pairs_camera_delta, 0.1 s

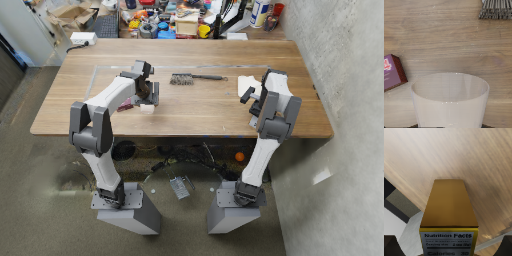R 362 -26 943, 10 59 80, 60 -67 43, 40. L -207 -104 948, -1 5 100, 100 2 1, 67. Camera 861, 1 -52 -85

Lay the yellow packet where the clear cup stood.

R: position x=+0 y=-5 z=-8 rotation rx=+2.5 ry=-1.5 rz=+0.8 grip=-40 | L: grip=-40
